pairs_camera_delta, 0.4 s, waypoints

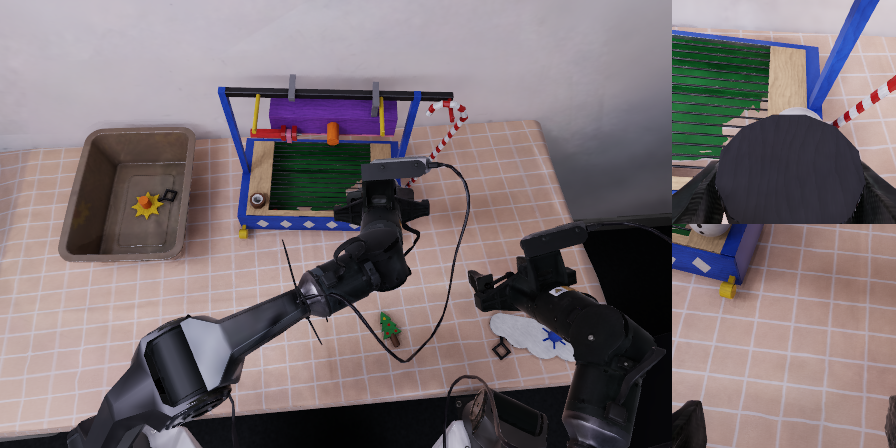R 249 72 665, -18 -21 96, 96 -25 12, 73. L 74 -52 729, 9 -42 90, 99 -6 -12, 52. Camera 856, 2 -43 -90

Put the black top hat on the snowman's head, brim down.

R: position x=+0 y=+0 z=+1 rotation rx=-0.4 ry=-0.2 rz=+0.0 grip=+1 | L: position x=+22 y=-40 z=+11 rotation rx=+13.9 ry=-6.4 rz=+6.9 grip=-7
